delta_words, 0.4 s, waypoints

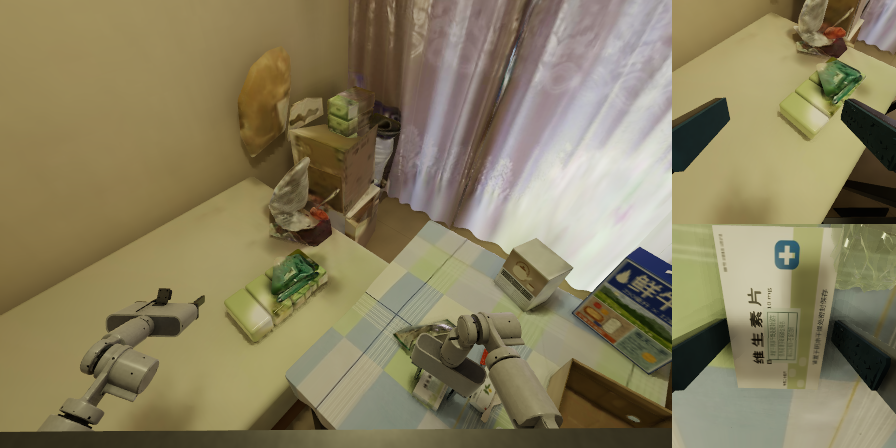R 261 924 305, 0 100 0, 80 0 -59, 85. L -422 761 471, -1 65 76, 100 4 -1, 94. Base. Camera 949, 0 71 71, 100 0 0

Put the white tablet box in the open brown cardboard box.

R down 1 tipaway 0 close 5 L tipaway 0 B500500500
